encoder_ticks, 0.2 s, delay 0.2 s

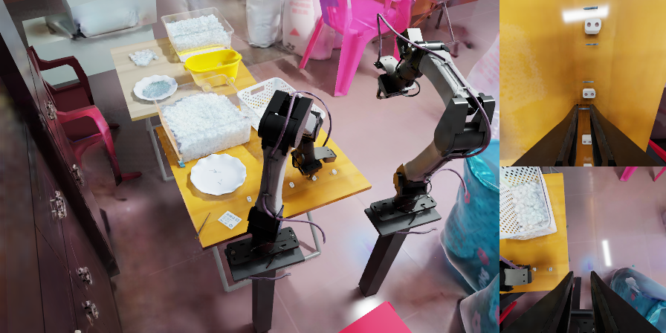R joints -12 68 72 -65 -7 -12, 274 -268 259, 48 2 -87, 3 -100 -1, 23. L joints -43 105 56 -32 7 42, 225 -12 22, 2 -20 -98, -100 -8 -1, 15. Camera -559 448 991, 66 -21 -72, -31 -95 -1
1915,2825,2866,1303,1971,1913,23,1556,3239,2680,1683,2131,2523,15

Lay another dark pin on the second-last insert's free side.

1915,2825,2866,1303,1971,1913,23,1552,3249,2666,1702,2144,2525,14
